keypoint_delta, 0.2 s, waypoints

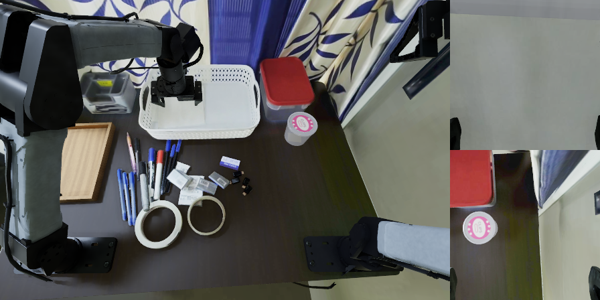R 323 210 289, -1 89 46, 100 0 1, 98. L -143 502 450, -7 98 18, 99 6 10, 98. Camera 515, 0 88 48, 100 0 0

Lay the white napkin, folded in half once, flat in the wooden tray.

L498517500498499500498499498
